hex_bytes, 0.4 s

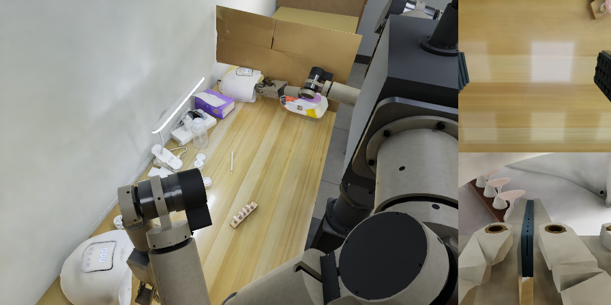R 111 756 1190, -68 30 67, 67 -11 73, 0. L -143 657 240, 1 100 2, 37 -2 93, 76. Camera 786, 0 71 70, 100 0 0

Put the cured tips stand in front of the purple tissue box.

7DB8277A46E07BD85DFFF800800800800800800000
